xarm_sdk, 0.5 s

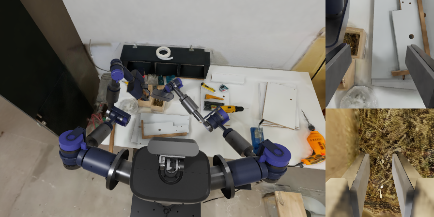R 602 110 51, 28 26 -92, -7 -96 -29, 20. L 457 163 326, 0 -45 -89, -100 0 0, 50. Camera -189 19 1314, 49 3 -87, 7 -100 0
right.set_servo_cartesian([602.0, 110.0, 51.3, -162.8, -14.4, -8.5])
right.set_gripper_position(186)
left.set_servo_cartesian([456.9, 163.4, 326.1, -180.0, -26.7, -89.8])
left.set_gripper_position(469)

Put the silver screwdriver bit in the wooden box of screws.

right.set_servo_cartesian([599.4, 108.2, 66.6, -162.8, -14.5, -8.5])
right.set_gripper_position(187)
left.set_servo_cartesian([455.4, 159.7, 323.4, -180.2, -26.8, -90.1])
left.set_gripper_position(477)
